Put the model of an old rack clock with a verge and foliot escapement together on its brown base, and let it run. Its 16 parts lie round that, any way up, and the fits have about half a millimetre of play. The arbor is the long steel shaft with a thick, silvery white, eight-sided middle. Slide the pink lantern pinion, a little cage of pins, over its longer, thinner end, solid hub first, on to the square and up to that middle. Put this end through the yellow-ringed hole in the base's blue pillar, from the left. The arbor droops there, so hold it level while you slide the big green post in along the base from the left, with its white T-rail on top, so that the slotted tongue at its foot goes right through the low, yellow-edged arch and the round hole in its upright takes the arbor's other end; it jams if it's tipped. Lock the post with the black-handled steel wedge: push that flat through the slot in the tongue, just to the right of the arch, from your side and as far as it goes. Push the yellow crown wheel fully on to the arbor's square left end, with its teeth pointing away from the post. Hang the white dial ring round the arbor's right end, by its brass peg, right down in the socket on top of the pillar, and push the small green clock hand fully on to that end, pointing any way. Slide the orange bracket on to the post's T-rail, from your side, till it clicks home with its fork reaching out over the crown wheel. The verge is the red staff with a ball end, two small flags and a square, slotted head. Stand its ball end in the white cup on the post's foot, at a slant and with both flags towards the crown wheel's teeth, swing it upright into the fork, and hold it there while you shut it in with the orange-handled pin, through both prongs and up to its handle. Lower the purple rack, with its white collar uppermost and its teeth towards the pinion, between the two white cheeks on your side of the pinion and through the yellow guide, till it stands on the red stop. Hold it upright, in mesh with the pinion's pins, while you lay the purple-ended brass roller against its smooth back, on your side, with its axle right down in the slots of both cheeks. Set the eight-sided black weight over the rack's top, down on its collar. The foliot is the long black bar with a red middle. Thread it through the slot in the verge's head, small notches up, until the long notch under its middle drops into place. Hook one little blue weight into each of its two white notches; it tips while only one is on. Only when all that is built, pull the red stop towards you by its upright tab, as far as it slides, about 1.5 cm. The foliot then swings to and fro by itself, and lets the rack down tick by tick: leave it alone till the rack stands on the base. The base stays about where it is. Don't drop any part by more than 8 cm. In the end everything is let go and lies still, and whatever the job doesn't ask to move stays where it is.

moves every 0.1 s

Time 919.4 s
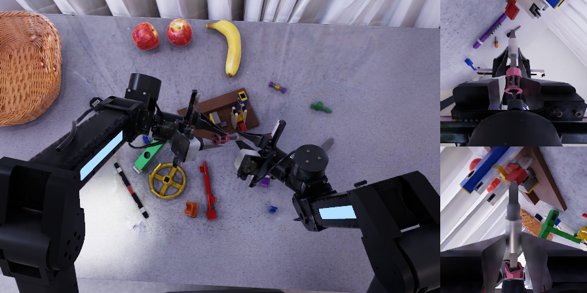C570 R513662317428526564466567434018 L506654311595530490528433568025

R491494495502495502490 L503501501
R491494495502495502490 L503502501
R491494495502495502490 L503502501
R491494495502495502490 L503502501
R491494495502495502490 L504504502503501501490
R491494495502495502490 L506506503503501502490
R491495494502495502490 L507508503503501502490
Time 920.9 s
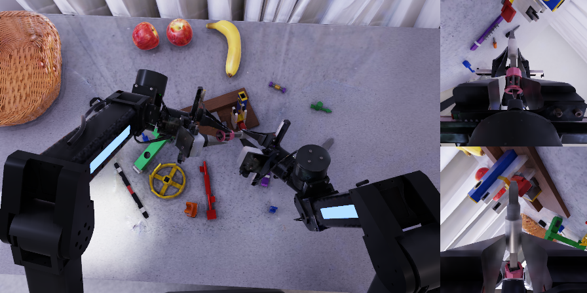C570 R516663319432528568463567435018 L509655313595529487530432567025

R480490489503489503490 L509516503506501506490
R480490488503489503490 L510517503506501506490
R480490488503489503490 L511518503506501506490
R479489488503488504490 L511518503506501506490
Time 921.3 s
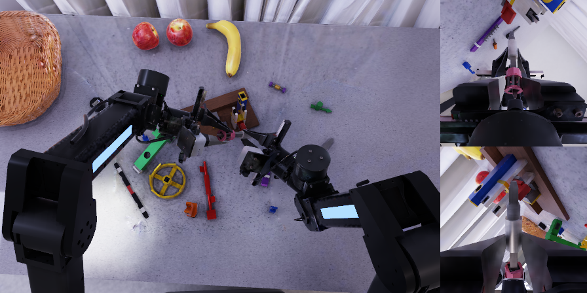C570 R517664319433529569462566435018 L509656314595529487530432567025

R478487488504487504490 L511518504505501506490
R477486487504487504490 L512518503505501506490
R475486486504486505490 L511518503505501506490
R474485486505485505490 L511518502505501506490
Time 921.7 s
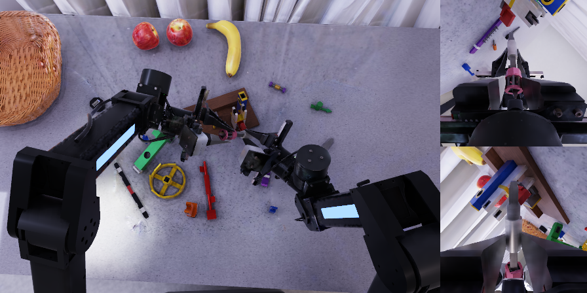C570 R518665319435531570462566435018 L510657315595528487530432567025

R473484486505485505490 L511517502505500506490
R473484485505484505490 L510517501505500507490
R472483485505484505490 L510516501506501507490
R472483485505484506490 L509516501506501507490
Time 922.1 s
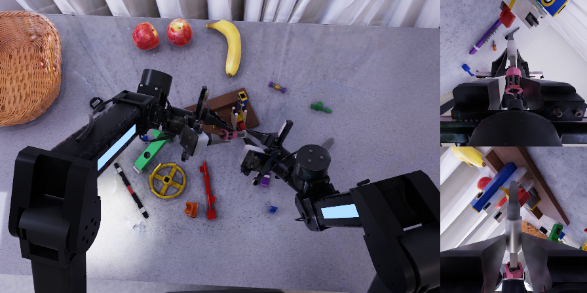C570 R518665319436531570461566435018 L510657315595528487530432567025

R472483485505484506490 L509516501505501507490
R472483485506484505490 L509516500505500507490
R471483485506484505490 L509516500505500506490
R471482485506484505490 L509516501505500506490
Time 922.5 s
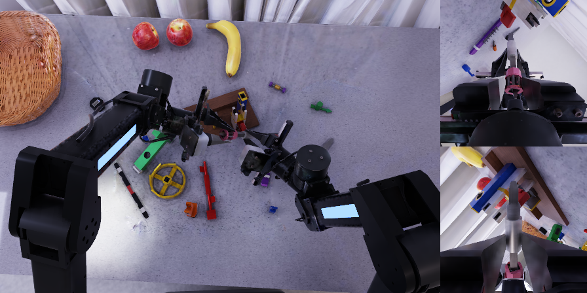C570 R518666319436531570462566435018 L511658315595528487530432567025

R471482485506484506490 L509515501505501507490
R471482485506484506490 L509515501506501507490
R471482485506484506490 L509515501505501507490
R471483485505484505490 L509516500505500507490
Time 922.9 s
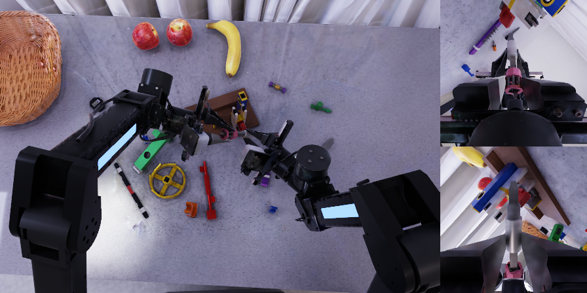C570 R518665320436531570461566436018 L511657315595529487530432567025

R471483485505483505490 L509516500505500506490
R471483485505483505490 L508516500505500506490
R471481485506483506490 L509514501505501506490
R471481485506484506490 L509514501505501506490
